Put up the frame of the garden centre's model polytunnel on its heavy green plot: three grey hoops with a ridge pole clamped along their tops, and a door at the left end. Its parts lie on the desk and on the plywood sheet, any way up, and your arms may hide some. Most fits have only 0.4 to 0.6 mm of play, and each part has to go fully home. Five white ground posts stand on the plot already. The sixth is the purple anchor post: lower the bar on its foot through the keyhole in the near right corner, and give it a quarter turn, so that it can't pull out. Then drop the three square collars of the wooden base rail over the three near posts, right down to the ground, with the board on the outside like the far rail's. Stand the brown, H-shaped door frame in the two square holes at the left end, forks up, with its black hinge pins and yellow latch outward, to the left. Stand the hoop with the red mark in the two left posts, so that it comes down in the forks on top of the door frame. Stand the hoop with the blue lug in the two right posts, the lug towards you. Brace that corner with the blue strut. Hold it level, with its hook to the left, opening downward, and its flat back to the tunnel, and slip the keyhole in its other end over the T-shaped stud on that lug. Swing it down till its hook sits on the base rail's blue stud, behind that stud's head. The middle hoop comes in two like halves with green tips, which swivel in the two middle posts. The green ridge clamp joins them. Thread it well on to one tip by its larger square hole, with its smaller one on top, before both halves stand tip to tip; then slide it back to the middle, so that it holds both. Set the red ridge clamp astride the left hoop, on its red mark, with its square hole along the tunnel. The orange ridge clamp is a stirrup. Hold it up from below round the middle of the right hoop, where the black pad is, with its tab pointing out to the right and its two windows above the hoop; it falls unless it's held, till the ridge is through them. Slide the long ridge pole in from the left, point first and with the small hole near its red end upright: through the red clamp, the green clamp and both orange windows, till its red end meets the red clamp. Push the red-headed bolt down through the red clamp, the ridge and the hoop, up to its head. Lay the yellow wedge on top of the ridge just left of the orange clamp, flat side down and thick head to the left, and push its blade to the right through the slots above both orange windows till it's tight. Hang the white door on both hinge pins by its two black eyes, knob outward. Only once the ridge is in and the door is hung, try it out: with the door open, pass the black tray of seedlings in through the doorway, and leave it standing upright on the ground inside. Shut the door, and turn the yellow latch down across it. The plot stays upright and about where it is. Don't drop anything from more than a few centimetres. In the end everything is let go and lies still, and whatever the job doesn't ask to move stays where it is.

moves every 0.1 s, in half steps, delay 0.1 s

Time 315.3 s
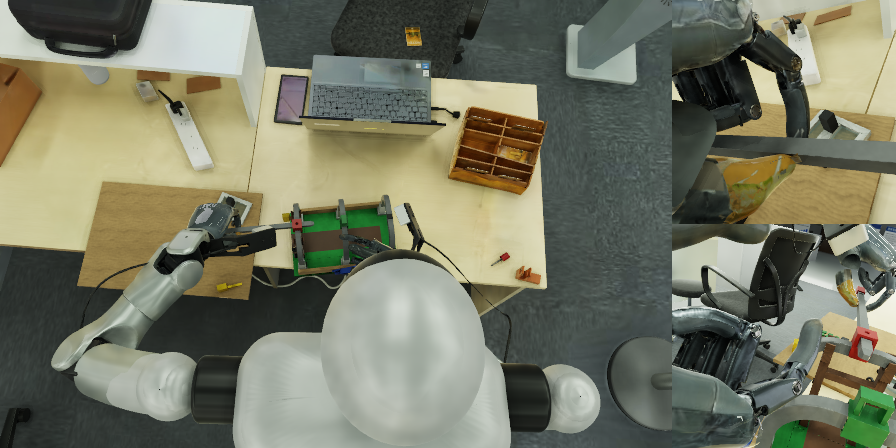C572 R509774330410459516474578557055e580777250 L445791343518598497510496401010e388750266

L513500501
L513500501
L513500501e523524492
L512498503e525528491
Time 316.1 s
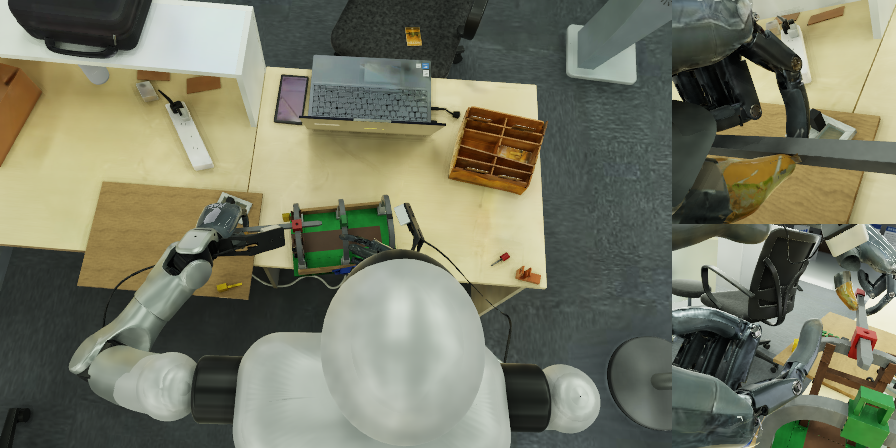C572 R509774330410459516474578557055e580777250 L450791343518598497511495401010e394756266

L512498503e532528489
L519502497
L517502496
L513500499
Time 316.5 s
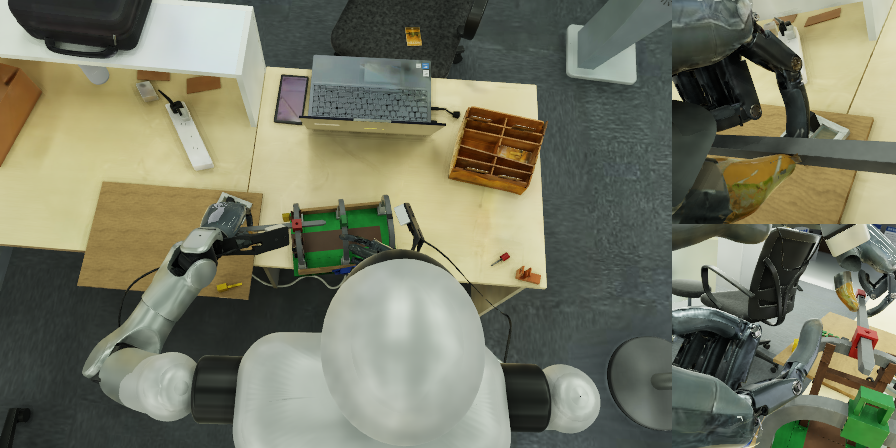C572 R509774330410459516474578557055e580777250 L452791344518598497511495401010e398760265

L513500501e534524490
L512498503e541528488
L519502497
L518502498
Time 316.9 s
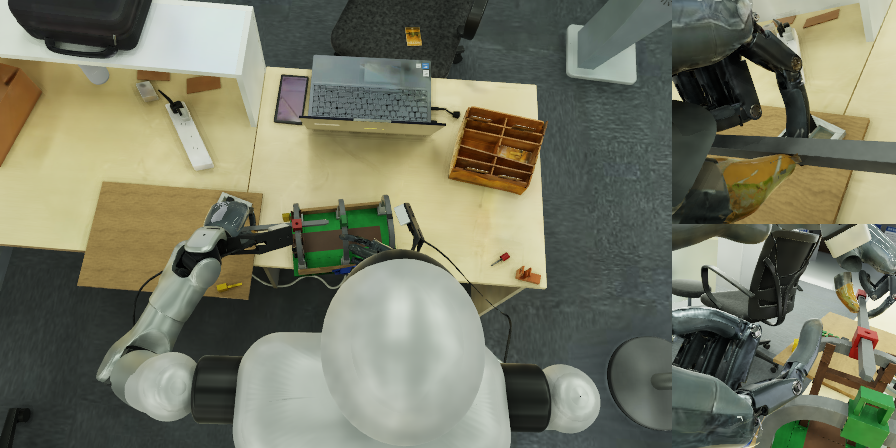C572 R509774330410459516474578557056e580777250 L454791344518598497511496401010e404763264

L513500499e533520492
L513500501e542524491
L518500498
L518500498
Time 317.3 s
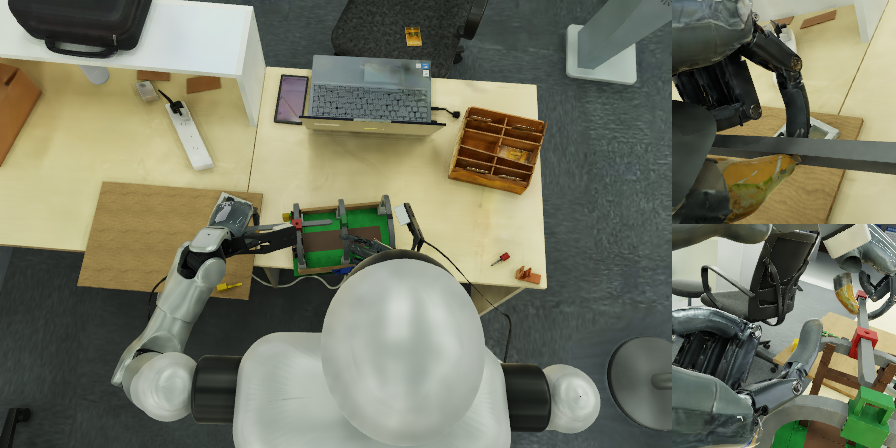C572 R509774330410459516474578557056e580777250 L456791344518598498510496401010e409766263

L513500501
L513500501e542518493
L513500501e549522489
L520502497
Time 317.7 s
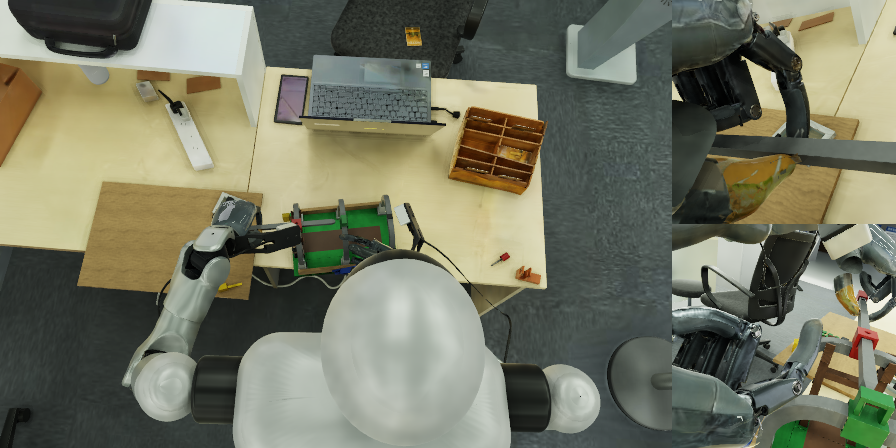C572 R509774330410459516474578557056e580777250 L458791345517599498511496401010e413768262

L516500498
L513500501e535512494
L513500501e543514494
L520500497
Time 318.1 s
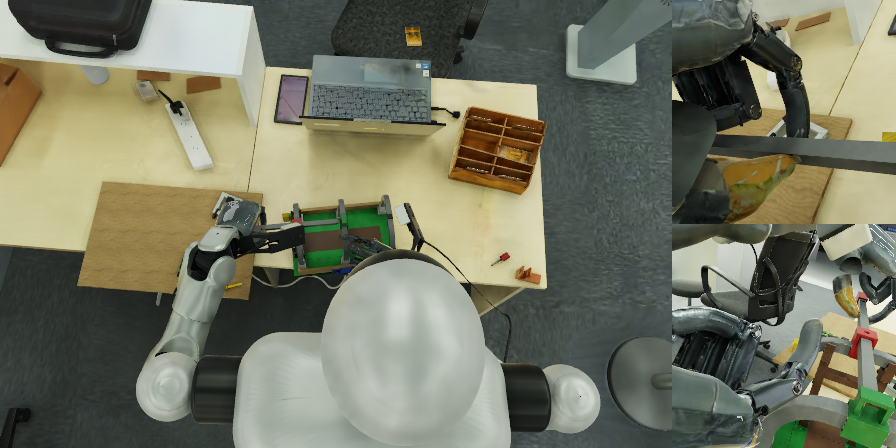C572 R509774330410459516474578557056e580777250 L460791345517599498511496401010e419770261

L516500498
L513500501
L513500501e533508498
L513500501e538508496
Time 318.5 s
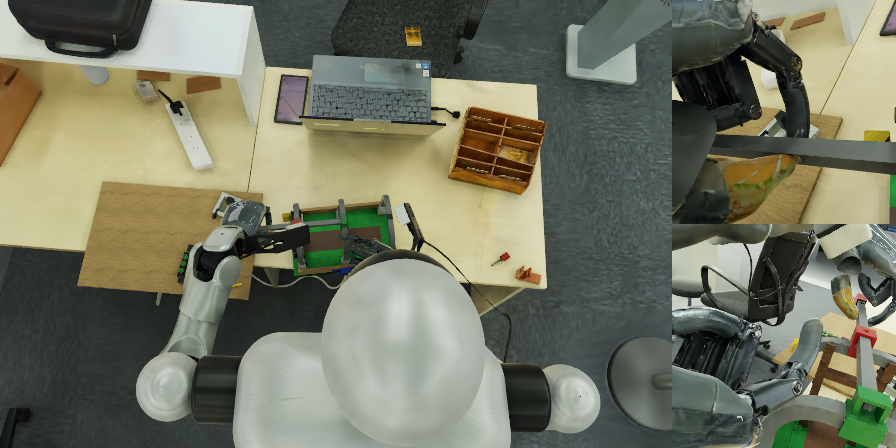C572 R509774330410459516474578557056e580777250 L463791345518598498510496401010e424772261

L518502498
L515502500
L513502499
L513500501
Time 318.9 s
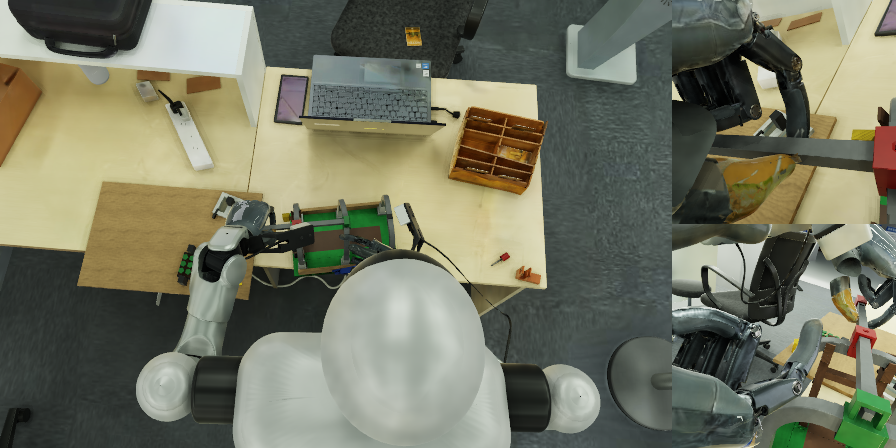C572 R509774330410459516474578557056e580777250 L465791345518598497510495401010e429773261

L513500501e526504500
L512500503e529504498
L515500500
L509500499
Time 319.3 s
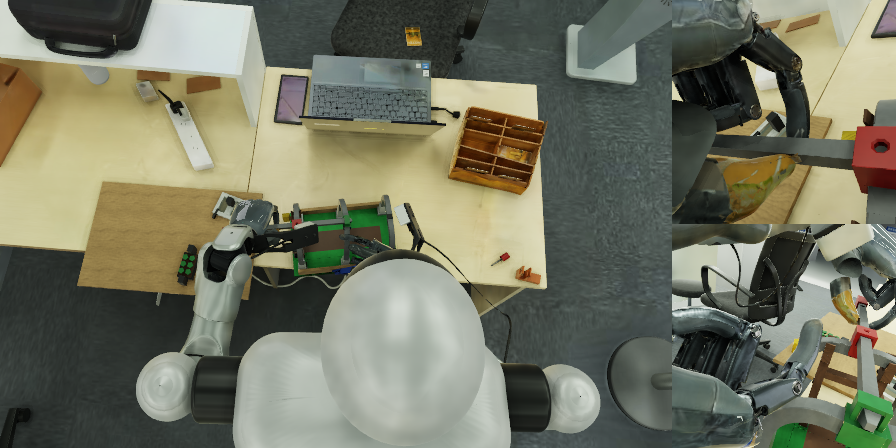C572 R509774330410459516474578557056e580777250 L467791345518598498510496401010e432773261

hold
hold
hold
L500500500500500500507
hold
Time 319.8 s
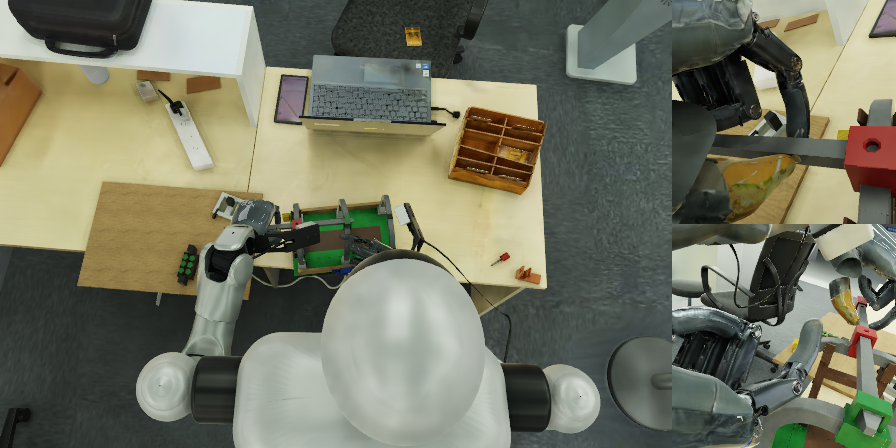C572 R509774330410459516474578557056e580777250 L468791345518598498510496401010e433773261

hold
hold
hold
L500500500500500500514
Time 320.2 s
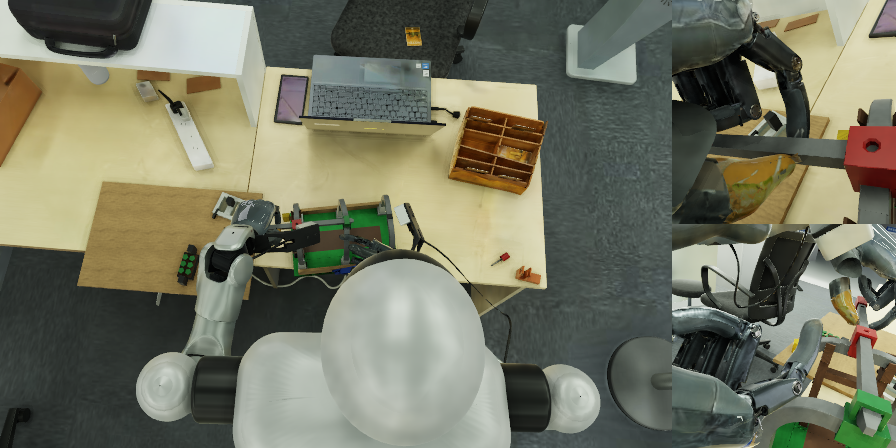C572 R509774330410459516474578557056e580777250 L468791345518598498510496401010e433773261

hold
L500500500500500500495
L500500500500500500491
hold
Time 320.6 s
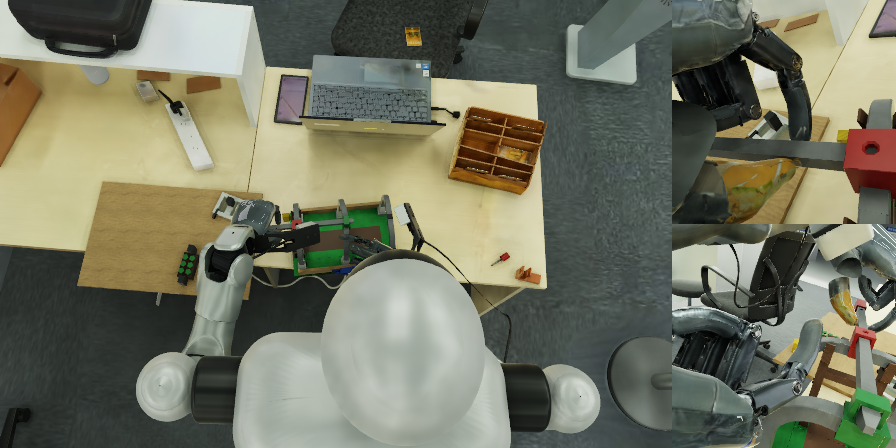C572 R509774330410459516474578557056e580777250 L468791345518598498510496401013e433773261

hold
hold
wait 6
L500500500500500500521
L500500500500500500521
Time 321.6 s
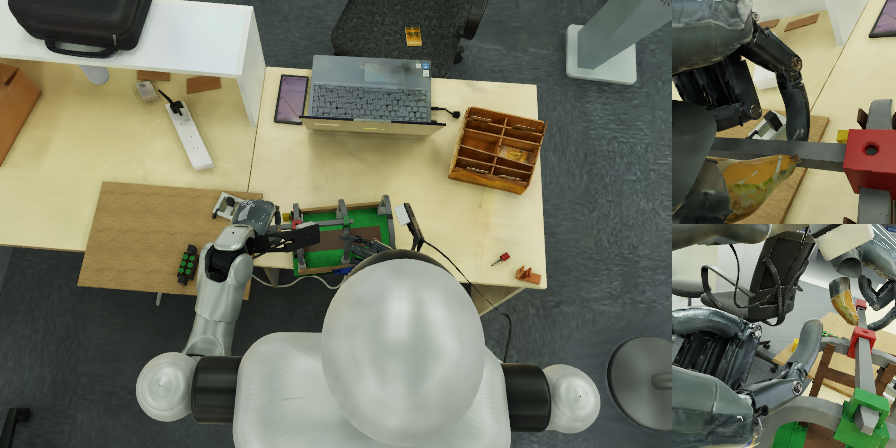C572 R509774330410459516474578557056e580777250 L468791345518598498510496401012e433773261

L500500500500500500511
hold
hold
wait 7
R552498495506498491481 L500494500
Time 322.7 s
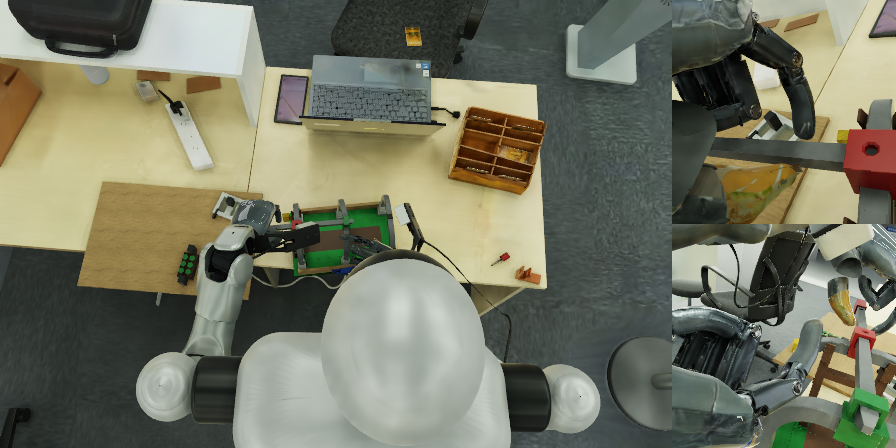C572 R509774330410459516474578557056e582777250 L468791345518598498510496401022e433773261

R601494489510494480481 L498486499
R627506488513494468490e662480519 L496480500
R624516487514492465500 L495478502
R624524487515492461500 L495476502
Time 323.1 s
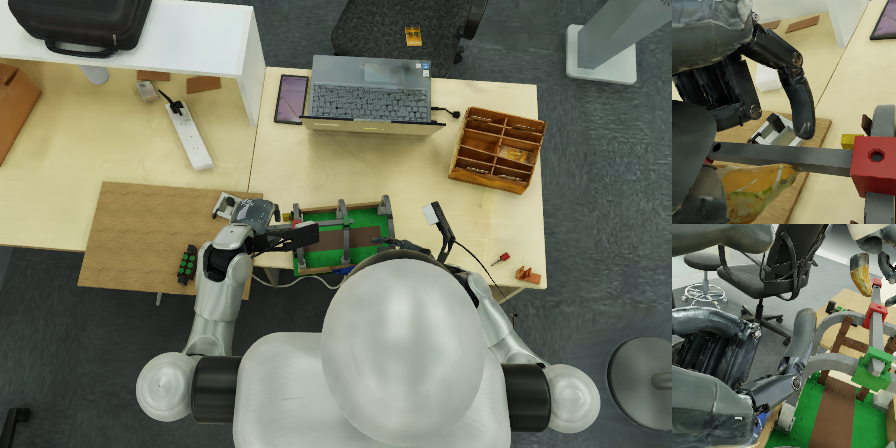C572 R528774328405471510483577561041e603775252 L467789345518598497510495401022e434773261

R624528487517492462500e628442497 L495472502
R624532487518490460500 L484472498508504501500
R622534486517490457500 L472472495514508503500
R622536486517492457500 L459482488515510506500e448496479
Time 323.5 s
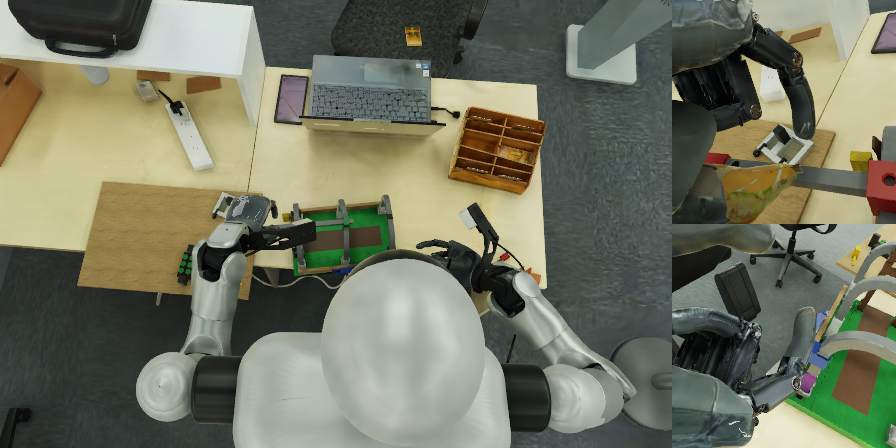C572 R552780325400498502500571570041e627763251 L466783345518598500508499400022e432773262

R620538485517492457500e589410492 L456486487517512507500
R620542485518492455500e581406498 L455492484517512507500
R623546484517490453500 L453496483516510508500
R619550483517490453500 L453500483516510508500
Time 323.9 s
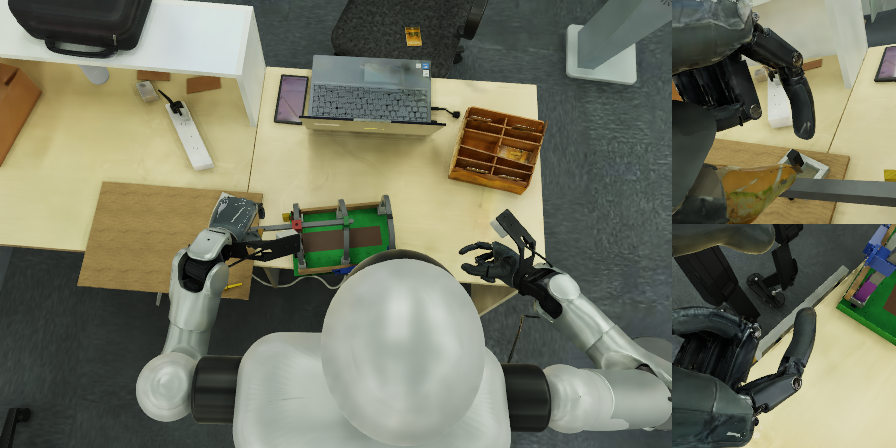C572 R576787322404528498515558580041e643747249 L458779343516598511500512401022e421771257

R619550483517490453500 L455502482516512508500
R616552484517490453500 L455508482516512508500
R616554484517490453500 L455510482516510508500
R614558483517490451500 L454516482514510508500
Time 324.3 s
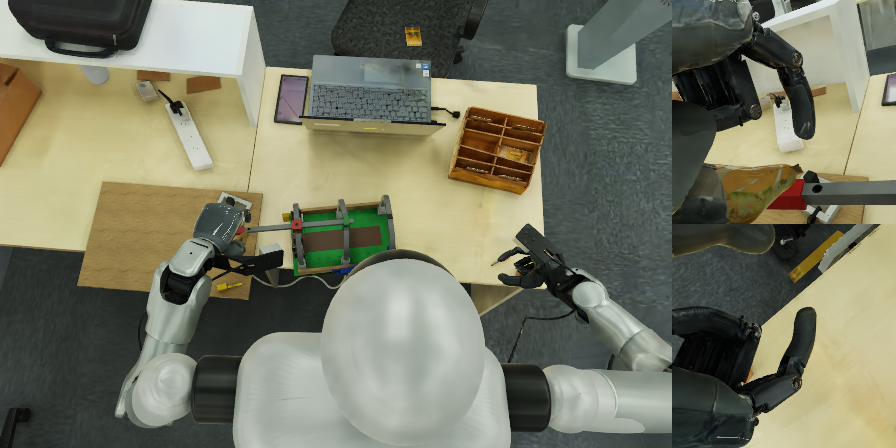C572 R600797320419559497525540588041e650735247 L450778340514596524491525404022e409767250

R612562482517492451500 L455518482514512508500
R608566483519490452500 L455522482514512508500
R604570481520490450500 L458524481514512508500
R572582486517492451500 L458528481514510508500
